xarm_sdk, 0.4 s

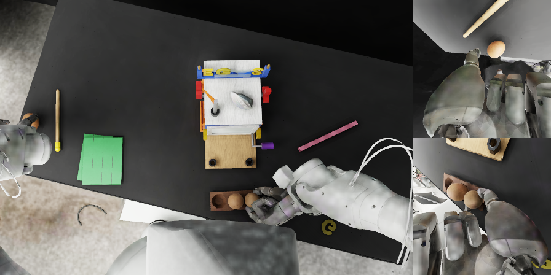R 249 -85 35, 14 72 -68, 98 -20 -1, 36, tips -48 -73 198, -46 -119 199, -24 -78 96, -5 -82 91, 16 -87 80. L 303 599 68, 37 6 -93, -42 90 -11, 70, tips -54 56 200, -53 139 200, -25 77 99, -5 79 94, 14 83 85. Camera 245 48 1012, 15 4 -99, 24 -97 0
right.set_servo_cartesian([248.6, -85.3, 35.3, -179.3, -47.3, 77.7])
right.set_gripper_position(325)
right.move_thumb(-47.7, -73.3, 198.2)
right.move_index(-46.0, -119.2, 199.4)
right.move_middle(-24.3, -77.7, 96.4)
right.move_ring(-4.6, -81.7, 91.3)
right.move_little(16.1, -87.3, 80.4)
left.set_servo_cartesian([303.2, 599.1, 68.0, -173.4, 21.2, -152.9])
left.set_gripper_position(634)
left.move_thumb(-54.1, 55.8, 200.0)
left.move_index(-53.4, 138.8, 199.9)
left.move_middle(-25.4, 76.8, 99.3)
left.move_ring(-5.3, 79.3, 94.0)
left.move_little(13.6, 82.9, 84.6)

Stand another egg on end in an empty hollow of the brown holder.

right.set_servo_cartesian([248.5, -85.5, 35.3, -179.2, -47.2, 77.6])
right.set_gripper_position(493)
right.move_thumb(-51.6, -66.2, 199.8)
right.move_index(-48.8, -126.5, 200.6)
left.set_servo_cartesian([303.0, 599.0, 67.9, -173.4, 21.2, -153.0])
left.set_gripper_position(652)
left.move_thumb(-53.9, 56.3, 200.0)
left.move_index(-53.3, 138.6, 199.9)
